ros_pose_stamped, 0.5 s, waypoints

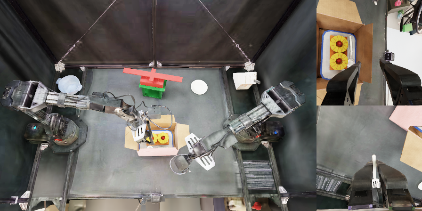R -140 -179 151, 5 -3 -100, 85 53 3, 4. L -89 19 218, -34 -53 -78, -89 -9 45, 35. Camera -308 4 1033, 42 -2 -91, -2 -100 1
right_pose: {position: {x: -0.1401, y: -0.1786, z: 0.1509}, orientation: {x: 0.485, y: 0.874, z: -0.002, w: 0.032}}
right_gripper: {position: 0.0041}
left_pose: {position: {x: -0.0889, y: 0.0187, z: 0.2180}, orientation: {x: 0.738, y: -0.586, z: 0.036, w: 0.333}}
left_gripper: {position: 0.0353}

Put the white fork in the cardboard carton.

right_pose: {position: {x: -0.0903, y: -0.0887, z: 0.2394}, orientation: {x: 0.600, y: 0.797, z: 0.061, w: -0.035}}
right_gripper: {position: 0.0000}
left_pose: {position: {x: -0.0845, y: 0.0832, z: 0.2059}, orientation: {x: 0.725, y: -0.400, z: 0.179, w: 0.532}}
left_gripper: {position: 0.0396}
